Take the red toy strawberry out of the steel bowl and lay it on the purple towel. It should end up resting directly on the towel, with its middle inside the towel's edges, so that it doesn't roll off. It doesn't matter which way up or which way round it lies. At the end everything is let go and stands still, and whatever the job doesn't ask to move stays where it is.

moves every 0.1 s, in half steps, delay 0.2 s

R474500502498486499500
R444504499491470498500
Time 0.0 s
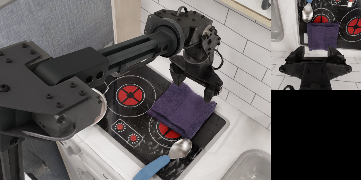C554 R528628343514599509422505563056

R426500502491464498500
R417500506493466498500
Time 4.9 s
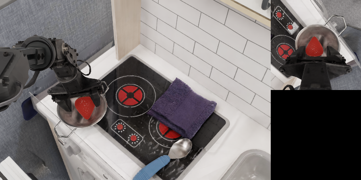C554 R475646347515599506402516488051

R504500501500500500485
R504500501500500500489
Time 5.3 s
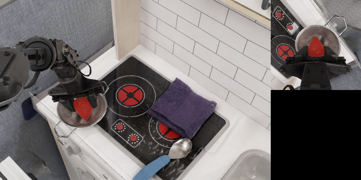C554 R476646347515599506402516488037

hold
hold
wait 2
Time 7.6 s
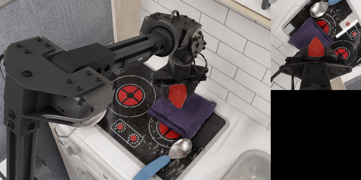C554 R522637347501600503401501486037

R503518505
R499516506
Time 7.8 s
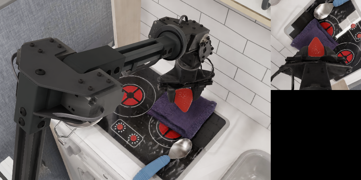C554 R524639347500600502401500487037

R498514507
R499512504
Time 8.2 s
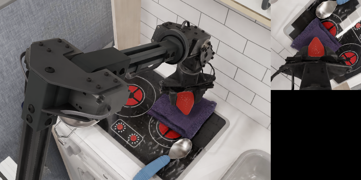C554 R525642347501600502401501487037

R495510505
R495508503
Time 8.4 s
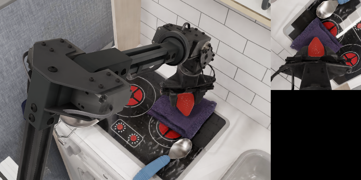C554 R526643347501600502401501487037

R495502505
R495500503
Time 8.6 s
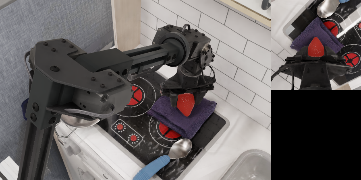C554 R526643348501600503401501487037

R495500503
R495500503
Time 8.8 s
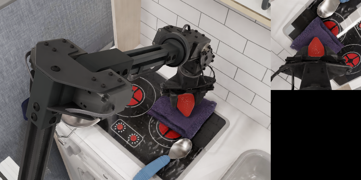C554 R526644348501600503401501487037

R495500503
R497500503
hold
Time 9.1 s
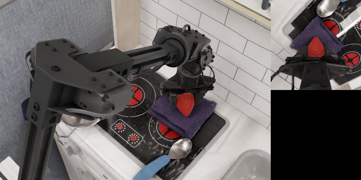C554 R526644348501600503401501487037

hold
hold
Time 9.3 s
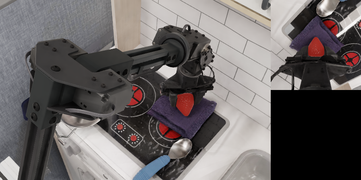C554 R526644348500600504401501487037

R500500500500500500520
R500500500500500500520
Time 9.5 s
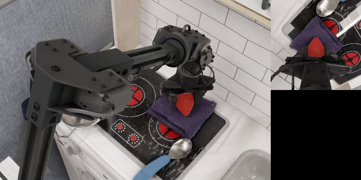C554 R526644348500600504401501487037

R498500500500500500514
hold
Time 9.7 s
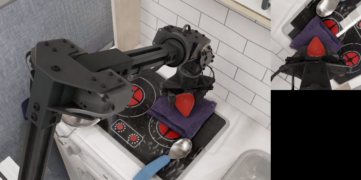C554 R526644348500600504401501487047

hold
hold
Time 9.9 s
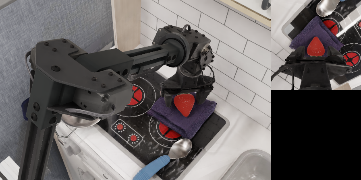C554 R526644348500600504401501487055

hold
R500484500
R500470500
R502446500
R502426500
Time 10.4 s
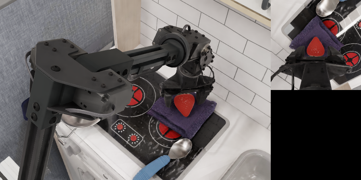C554 R525644348499600503401500487055

R505420505
R507426504
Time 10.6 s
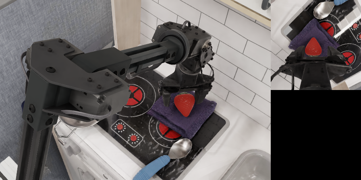C554 R524639347498600502401498487055

R504456501
R504480501
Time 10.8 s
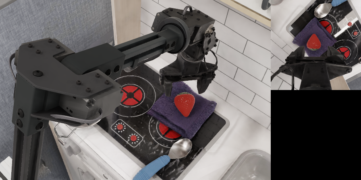C554 R524632348498600503401498487055

R504492499
R502494500
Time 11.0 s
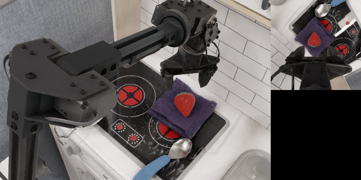C554 R525629348499600503401499487055

R501494498
R503494497
R502494500
R502496500
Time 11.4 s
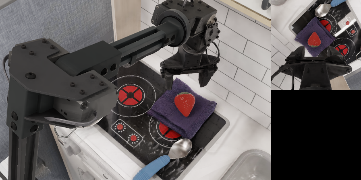C554 R525629348498600503401499487055

hold
hold
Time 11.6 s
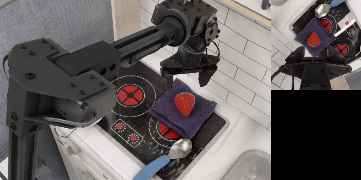C554 R525629348499600503401499487055

hold
hold
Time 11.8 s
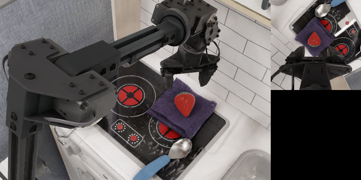C554 R525628348499600504401499487055

hold
hold
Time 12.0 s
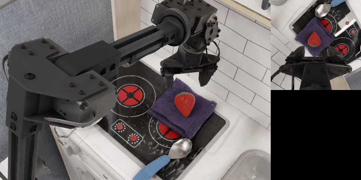C554 R525628348499600504401499487055

hold
hold
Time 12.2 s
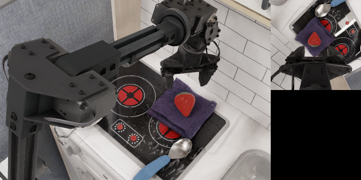C554 R525628348499600504401499487055

hold
hold
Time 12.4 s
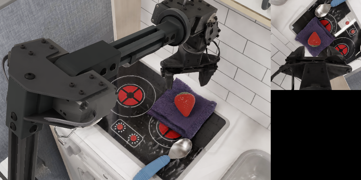C554 R525628348499600504401499487055

hold
hold
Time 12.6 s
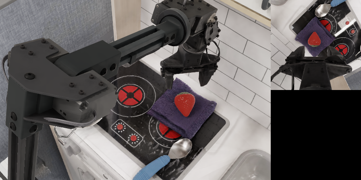C554 R525628348499600504401499487055

hold
hold
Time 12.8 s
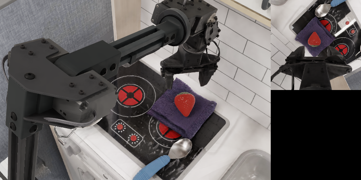C554 R525628348499600504401499487055

done
